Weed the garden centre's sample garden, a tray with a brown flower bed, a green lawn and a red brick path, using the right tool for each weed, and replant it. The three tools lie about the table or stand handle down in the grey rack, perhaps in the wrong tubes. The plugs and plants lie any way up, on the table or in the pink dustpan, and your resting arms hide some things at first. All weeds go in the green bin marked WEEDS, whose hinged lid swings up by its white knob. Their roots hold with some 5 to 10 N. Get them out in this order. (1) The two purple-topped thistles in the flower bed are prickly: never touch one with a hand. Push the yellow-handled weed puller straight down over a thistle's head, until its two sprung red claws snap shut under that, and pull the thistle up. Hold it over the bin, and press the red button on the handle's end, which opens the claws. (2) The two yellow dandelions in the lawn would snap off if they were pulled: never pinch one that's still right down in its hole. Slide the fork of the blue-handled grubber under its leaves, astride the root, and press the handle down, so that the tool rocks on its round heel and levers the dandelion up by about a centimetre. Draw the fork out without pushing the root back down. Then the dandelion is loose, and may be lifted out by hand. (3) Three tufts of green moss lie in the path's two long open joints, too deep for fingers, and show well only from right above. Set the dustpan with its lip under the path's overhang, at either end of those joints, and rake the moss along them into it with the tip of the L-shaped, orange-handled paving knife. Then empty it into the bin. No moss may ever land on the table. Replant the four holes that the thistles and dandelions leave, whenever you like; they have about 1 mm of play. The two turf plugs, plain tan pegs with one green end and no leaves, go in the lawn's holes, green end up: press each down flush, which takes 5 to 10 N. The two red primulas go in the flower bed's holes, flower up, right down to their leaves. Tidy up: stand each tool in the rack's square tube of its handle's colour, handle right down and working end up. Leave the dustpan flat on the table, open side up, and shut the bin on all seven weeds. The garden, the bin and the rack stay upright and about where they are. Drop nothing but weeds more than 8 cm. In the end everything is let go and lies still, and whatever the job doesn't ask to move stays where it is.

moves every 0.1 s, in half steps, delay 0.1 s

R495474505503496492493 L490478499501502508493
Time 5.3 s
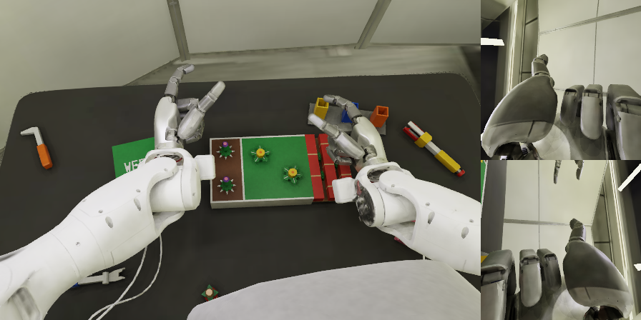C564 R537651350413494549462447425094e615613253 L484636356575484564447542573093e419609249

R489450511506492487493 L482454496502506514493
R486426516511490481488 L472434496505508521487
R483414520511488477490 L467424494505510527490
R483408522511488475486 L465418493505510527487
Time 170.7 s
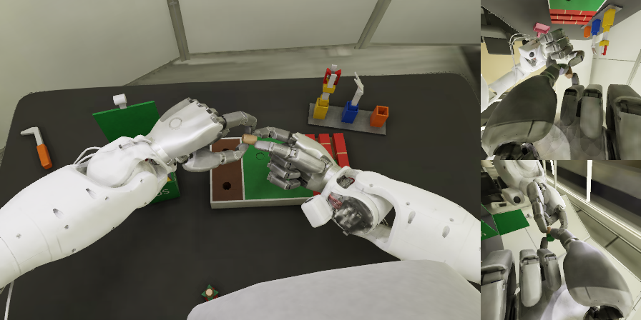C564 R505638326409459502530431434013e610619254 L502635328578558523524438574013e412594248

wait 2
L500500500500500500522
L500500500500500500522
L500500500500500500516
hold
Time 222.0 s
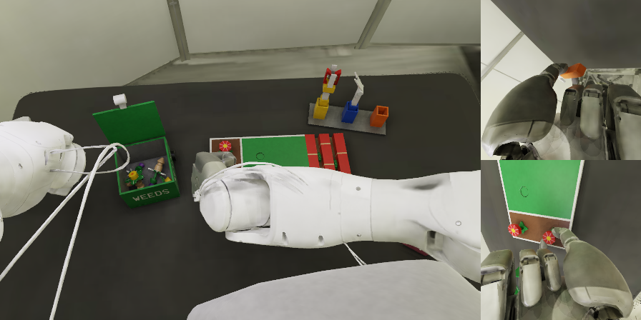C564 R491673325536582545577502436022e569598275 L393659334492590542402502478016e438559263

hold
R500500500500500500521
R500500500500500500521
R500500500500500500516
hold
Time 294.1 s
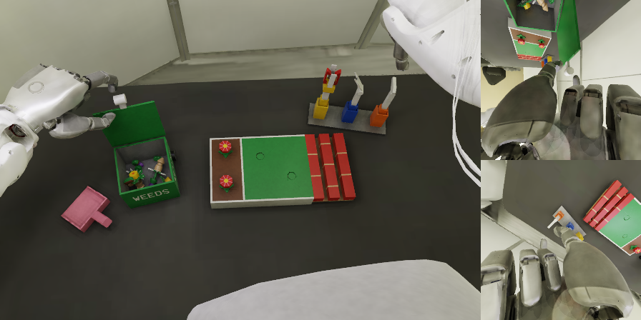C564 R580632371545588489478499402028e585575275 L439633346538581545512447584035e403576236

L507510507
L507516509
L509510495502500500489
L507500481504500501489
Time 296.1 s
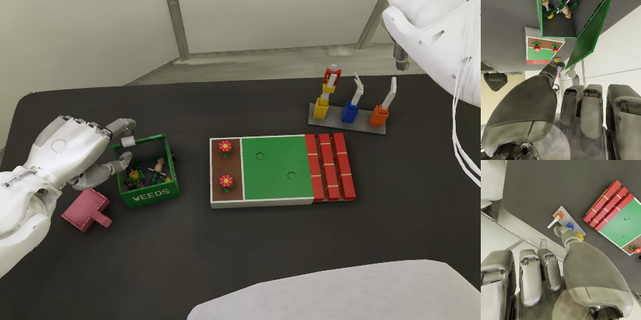C564 R580632371545588489478499402028e585575275 L448640327536577553513440579027e397578223

L507516481504500501500
L507516479
L504512484502500500500
L504514488
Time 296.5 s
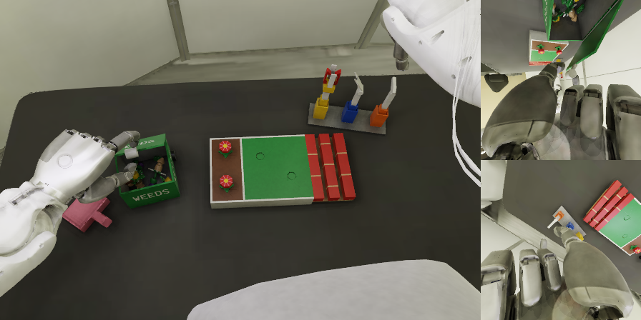C564 R580632371545588489478499402028e585575275 L449643323535576555513438577027e396579221

L506520485504500501500
L506522483
L506522485504500501500
L506516489
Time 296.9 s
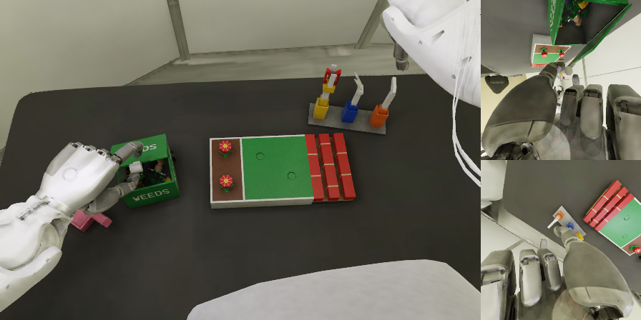C564 R580632371545588489478499402028e585575275 L450647319535574557513436575027e396580221

L505518491
L503522490504500503500
L504526488
L504526488502500500500
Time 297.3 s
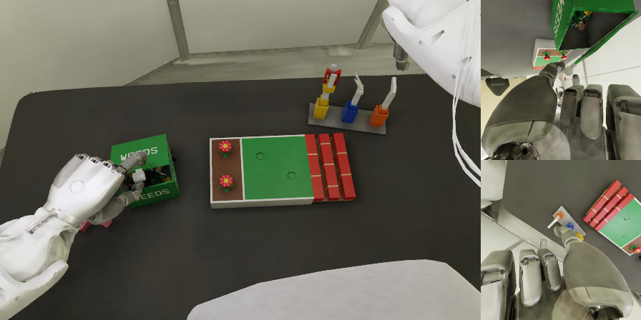C564 R580632371545588489478499402028e585575275 L451652317534574558514434574027e397582223

L503518492
L503518494504500501500
L503524494e501520504
L501528494502500500500e501522504
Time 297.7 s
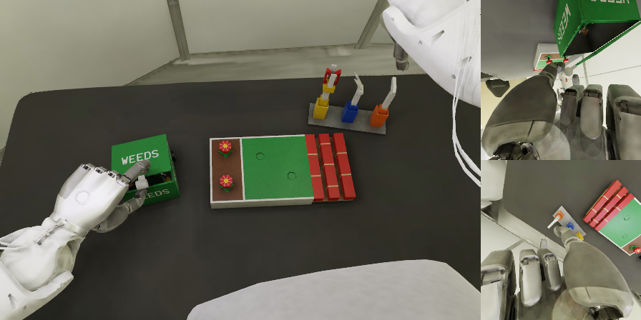C564 R580632371545588489478499402028e585575275 L452657315534572560514433573027e397584225

L499528494504500503500
L503520496
L502520498
L500526498504500501500
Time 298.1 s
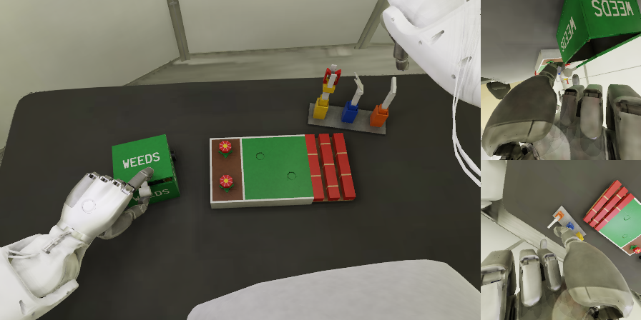C564 R580632371545588489478499402028e585575275 L452661315534572561515432572027e398587226

L501526496e502526502
L502524498502500500510e501528496
L500526500504500501510
L502512488502500500506
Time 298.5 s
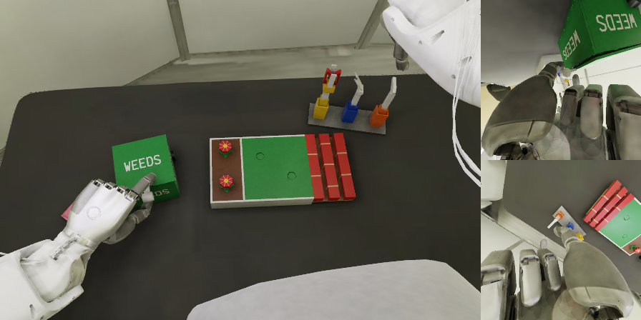C564 R580632371545588489478499402028e585575275 L452667314534570563516430569033e398590226

L503498476
L498496482
L490482483e487498462
L485468476e483492445
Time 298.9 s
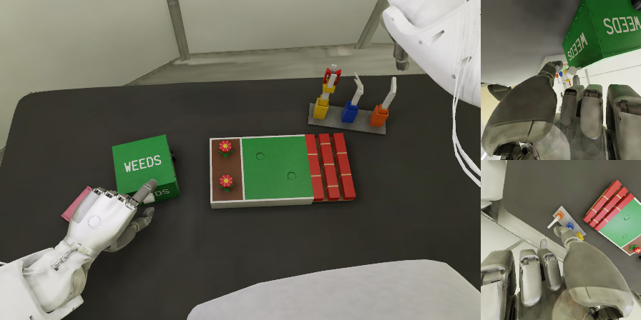C564 R580632371545588489478499402028e585575275 L452664309534570563516430569034e397589221

L488452482
L495438491
L496446499
L496460501
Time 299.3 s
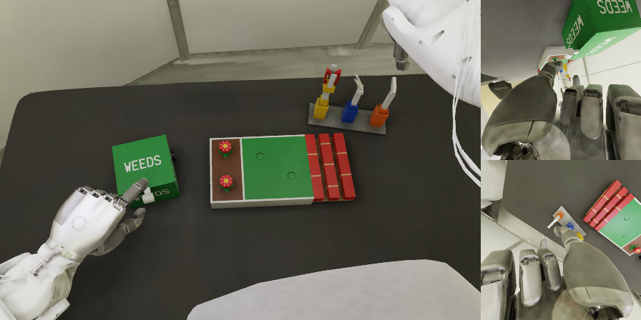C564 R580632371545588489478499402028e585575275 L451653307533570563516430570034e394587213

L498478500
L498494500
hold
hold
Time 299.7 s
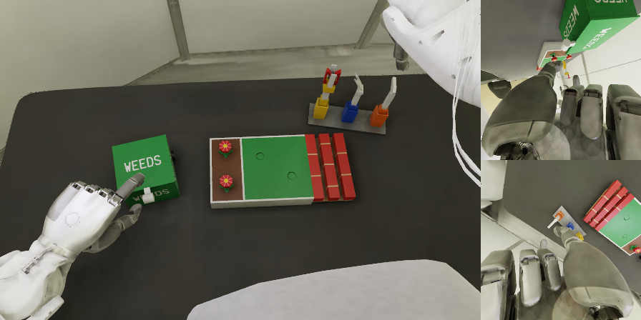C564 R580632371545588489478499402028e585575275 L450651307533570563516430570034e394586211

hold
hold
hold
hold
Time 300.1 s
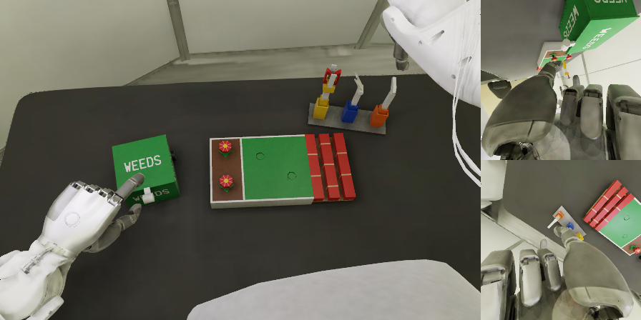C564 R580632371545588489478499402028e585575275 L450651307533570563516430570034e394586211

hold
hold
hold
hold
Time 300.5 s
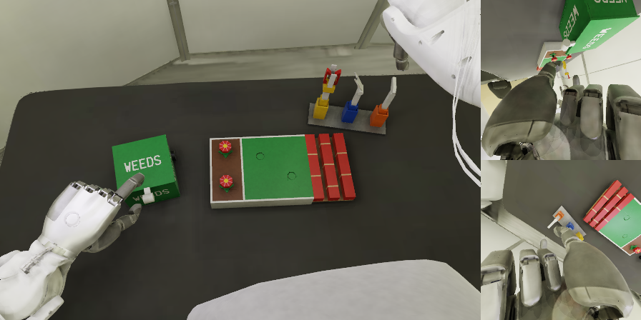C564 R580632371545588489478499402028e585575275 L450651307533570563516430570034e394586211

hold
hold
hold
hold
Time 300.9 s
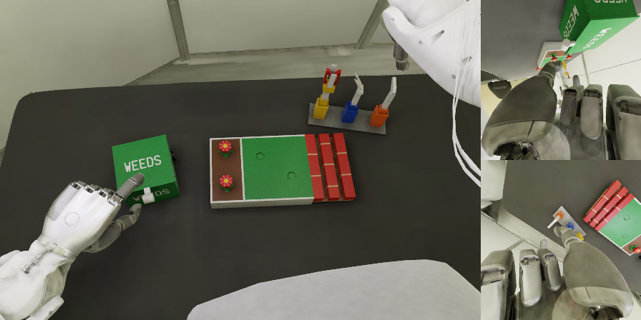C564 R580632371545588489478499402028e585575275 L450651307533570563516430570034e394586211

done
